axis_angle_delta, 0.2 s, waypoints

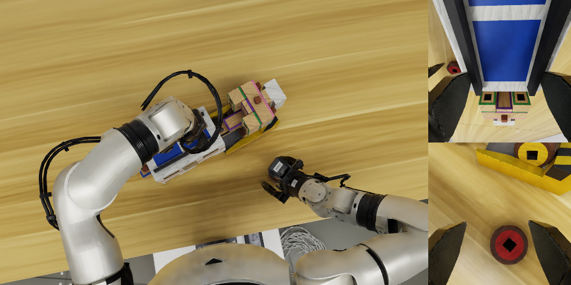R 200 -161 62, 48 36 -80, 65 -75 6, 62. L 299 -11 172, 7 -23 -97, 95 32 0, 64. Camera 126 -11 894, 19 -4 -98, -18 -98 0

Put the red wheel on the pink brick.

right position: -0.2 -1.4 0.4; rotation: -0.31 0.95 0.02 3.6; gripper: 6.3
left position: 0.0 0.0 0.0; rotation: 0.92 0.34 -0.20 0.1; gripper: 2.3
